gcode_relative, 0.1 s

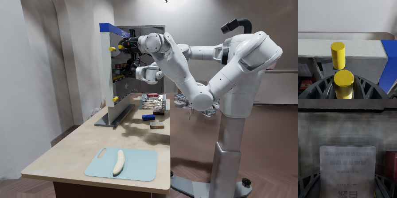R 706 -2 360, 100 1 9, 1 -100 0, 55. L 610 91 497, 87 -50 0, 0 0 100, 20. Camera 317 903 447, 17 -95 -27, -98 -17 0

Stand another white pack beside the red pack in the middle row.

T1 G91 G1 X0.0 Y-0.1 Z-2.1 A0.0 B0.0 C0.0 S47.8
T2 G91 G1 X0.0 Y0.0 Z0.0 A0.0 B0.0 C0.0 S16.3
